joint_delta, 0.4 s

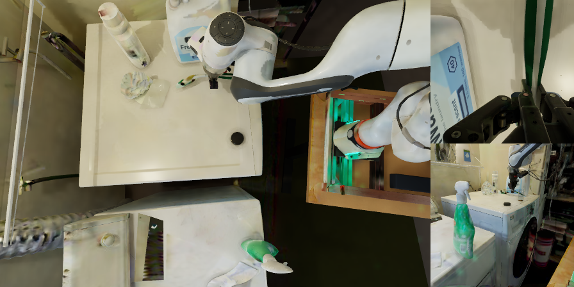R joints -4 15 -3 -104 -12 131 -11, 662 -116 143, 13 -20 -97, -17 96 -22, 10. Camera 598 254 836, 2 -17 -99, -99 -13 0

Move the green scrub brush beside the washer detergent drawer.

R508407514536513365486490
